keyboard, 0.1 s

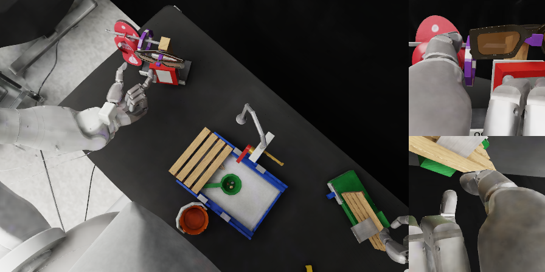R 468 802 -63, -12 96 25, -89 0 -45, 15, tips -39 -87 192, -35 -106 191, -19 -80 96, 0 -82 92, 20 -87 81. L -191 823 374, 33 -45 83, 78 62 2, 68, tips -52 63 200, -51 142 200, -17 78 100, 1 80 93, 21 83 84. Camera 998, 0 98 21, 100 0 0

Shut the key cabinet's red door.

R> z2 L> a1 w1 z3
